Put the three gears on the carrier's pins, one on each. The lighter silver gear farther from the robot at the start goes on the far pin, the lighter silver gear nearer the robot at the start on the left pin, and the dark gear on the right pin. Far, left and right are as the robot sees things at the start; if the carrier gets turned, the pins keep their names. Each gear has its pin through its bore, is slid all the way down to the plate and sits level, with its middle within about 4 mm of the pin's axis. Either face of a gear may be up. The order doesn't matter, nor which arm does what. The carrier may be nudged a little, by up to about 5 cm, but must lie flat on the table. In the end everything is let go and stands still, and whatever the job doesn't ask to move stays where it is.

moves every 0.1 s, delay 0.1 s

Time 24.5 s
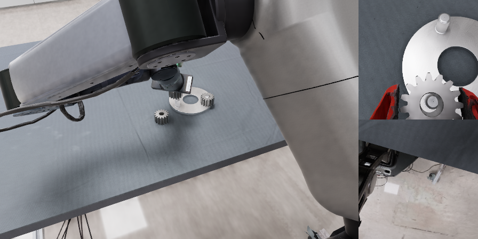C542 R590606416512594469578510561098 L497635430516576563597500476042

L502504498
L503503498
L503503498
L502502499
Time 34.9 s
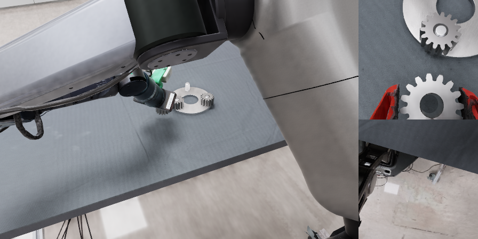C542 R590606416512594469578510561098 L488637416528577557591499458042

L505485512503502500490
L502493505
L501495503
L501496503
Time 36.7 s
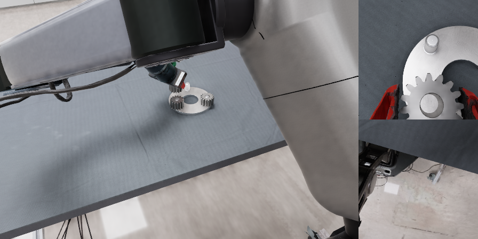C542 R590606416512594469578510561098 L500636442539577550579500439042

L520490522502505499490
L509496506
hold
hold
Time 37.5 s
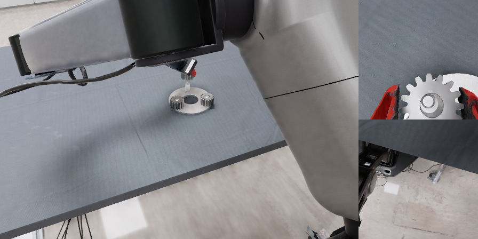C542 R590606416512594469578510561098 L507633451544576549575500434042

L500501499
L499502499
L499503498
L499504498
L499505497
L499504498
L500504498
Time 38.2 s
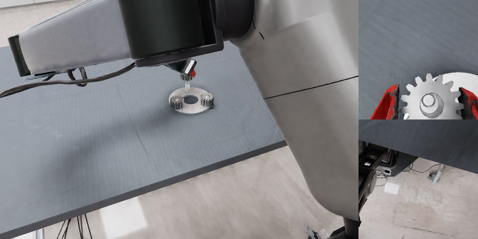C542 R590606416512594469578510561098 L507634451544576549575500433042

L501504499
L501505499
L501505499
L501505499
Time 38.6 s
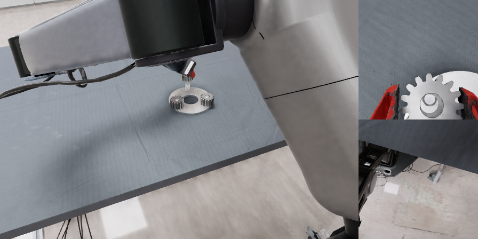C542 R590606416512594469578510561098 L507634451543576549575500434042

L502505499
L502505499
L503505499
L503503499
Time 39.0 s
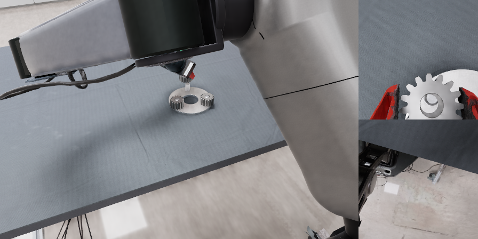C542 R590606416512594469578510561098 L506636451543576549575500434042

L503502498
L503502498
L503502499
L503501499
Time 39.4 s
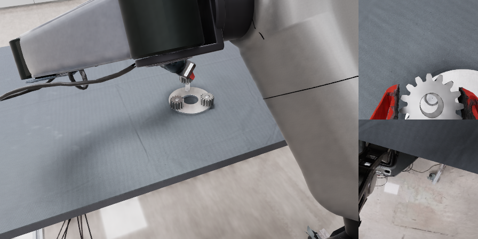C542 R590606416512594469578510561098 L506636451543576549575500434042

L502500499
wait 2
L501501500
L501502501
L501504501
L501506501
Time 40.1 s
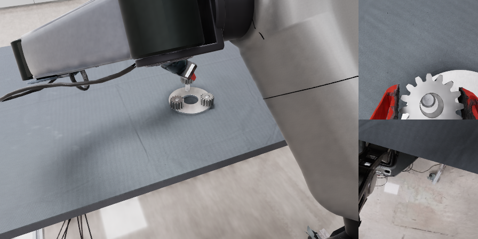C542 R590606416512594469578510561098 L507637450544576549575500434042

L500506500
L500504500
L500504500
L500505501
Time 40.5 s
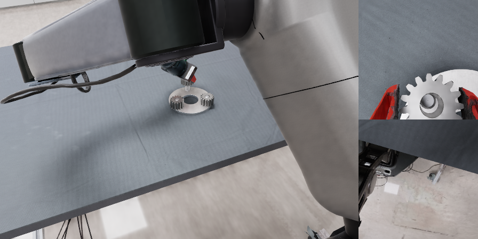C542 R590606416512594469578510561098 L507638450543576549575500434042

L500507500
L500507500
L499507500
L499506500
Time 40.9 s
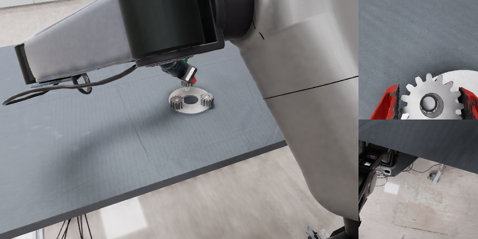C542 R590606416512594469578510561098 L508640451544575549575500434042

L499505500
L499505499
L499505499
L499505500
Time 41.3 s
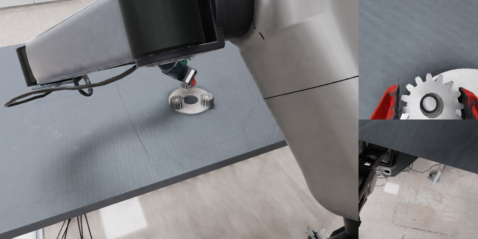C542 R590606416512594469578510561098 L507641451544575549575500434042

L499505500
L499504500
L499504500
L499504500
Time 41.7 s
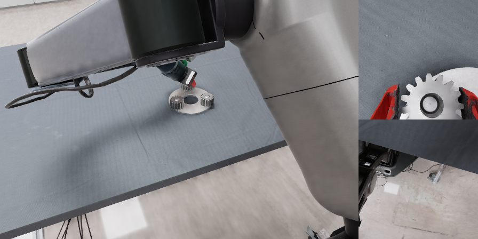C542 R590606416512594469578510561098 L507643451544576549575500434042

L499504499
L499504500
L499504500
L499504500
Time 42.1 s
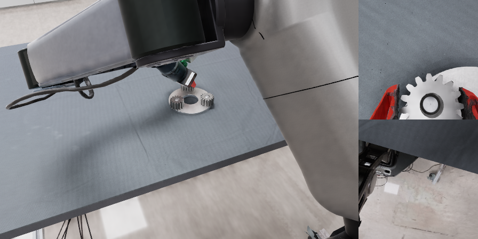C542 R590606416512594469578510561098 L507644451544576549575500434042

L499504500
L499504500
L499504500
L499503500
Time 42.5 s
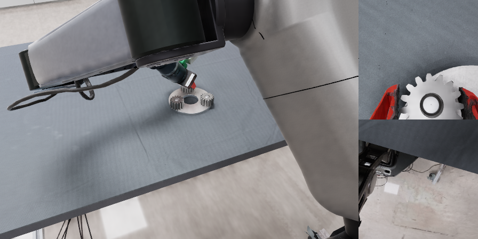C542 R590606416512594469578510561098 L507645451544576549575500434042

hold
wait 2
L500501500500500500514
L500500500500500500513
L500500500500500500510
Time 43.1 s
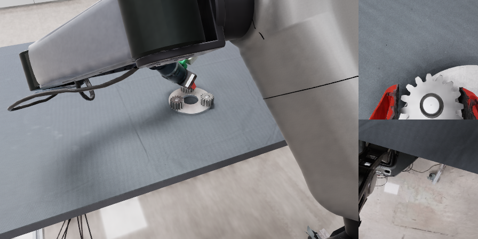C542 R590606416512594469578510561098 L508645451544575549575500434047

hold
L498501499
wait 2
L499492500500499500525
L499483500500499500525
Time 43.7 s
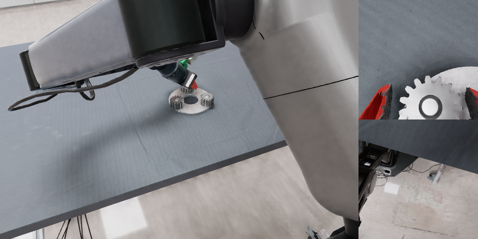C542 R590606416512594469578510561098 L508645451544575549575499433058

L499473499500500500515
L495468499
L494477501
L494490503
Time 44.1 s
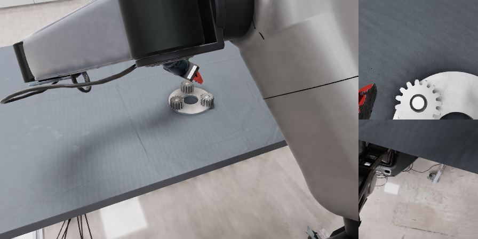C542 R590606416512594469578510561098 L509636449545575548574499433078

L496498501
L497500500
L497500500
L498500500
hold
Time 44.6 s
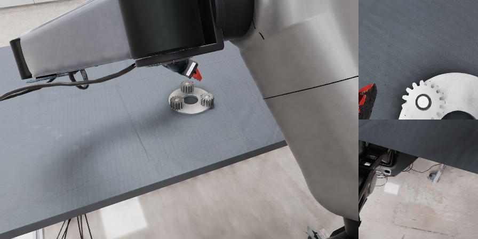C542 R590606416512594469578510561098 L508635450544575549574500433078

hold
hold
L497495496
L493482485
L487468473
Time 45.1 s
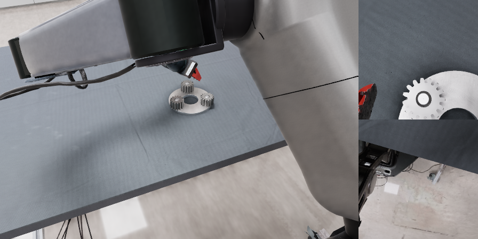C542 R590606416512594469578510561098 L508633448544575549575499433078

L482461466
L480463466
L483474476
L489488490
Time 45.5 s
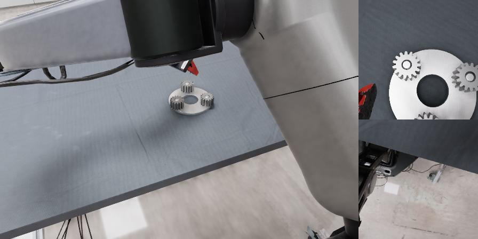C542 R590606416512594469578510561098 L504620436545575548574499433078

L494497498
hold
hold
hold
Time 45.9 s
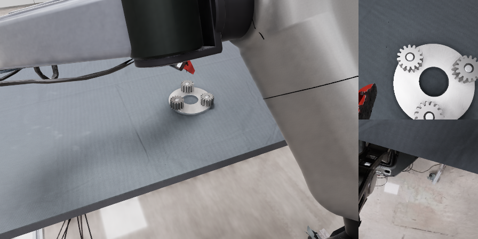C542 R590606416512594469578510561098 L501618434544575549575500434078

hold
hold
hold
hold
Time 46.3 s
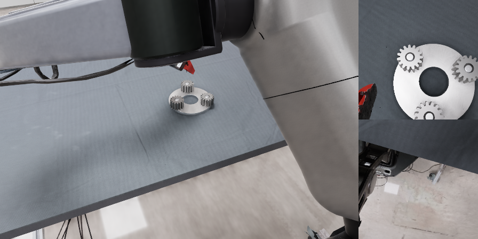C542 R590606416512594469578510561098 L501618434544575549575500434078

hold
hold
hold
hold
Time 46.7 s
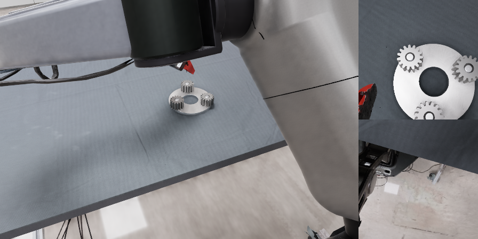C542 R590606416512594469578510561098 L501618434544575549575500434078

hold
hold
hold
hold
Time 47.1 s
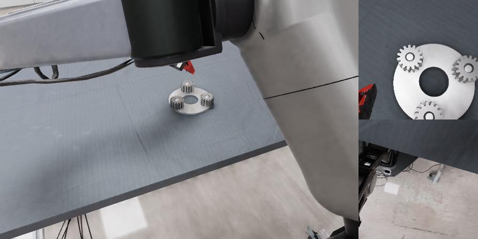C542 R590606416512594469578510561098 L501618434544575549575500434078

done
